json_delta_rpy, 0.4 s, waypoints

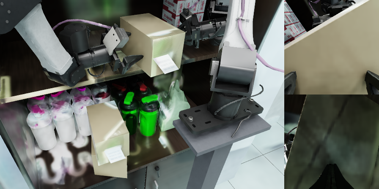R 337 -357 518, 36 91 -22, 31 -34 -89, 0. L 329 -216 509, 11 -99 4, -87 -12 -48, 85. Camera -287 29 830, 72 -33 -61, -40 -92 3

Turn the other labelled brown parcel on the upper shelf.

{"right": {"position": {"x": -5.4, "y": 17.0, "z": -1.7}, "rotation": {"roll": -0.5, "pitch": 1.1, "yaw": 4.0}}, "left": {"position": {"x": -9.6, "y": -3.4, "z": 13.6}, "rotation": {"roll": -2.9, "pitch": -1.6, "yaw": -2.1}, "grip": 0.94}}
